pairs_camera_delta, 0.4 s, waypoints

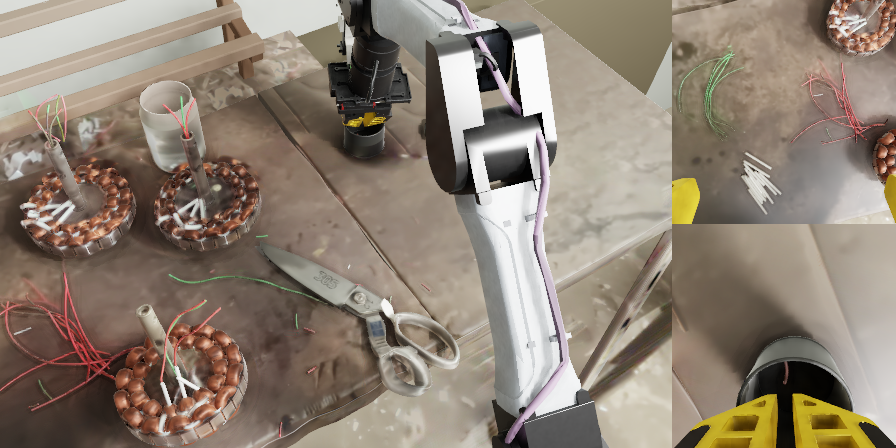R 36 -149 949, -8 41 91, 99 -8 13, 8. L -407 20 485, -15 19 97, 95 -25 19, 94. Camera 702, 1 -62 -78

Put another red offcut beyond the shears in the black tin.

R: position x=+7 y=-24 z=-72 rotation rx=+8.0 ry=-5.0 rz=-7.1 grip=+9
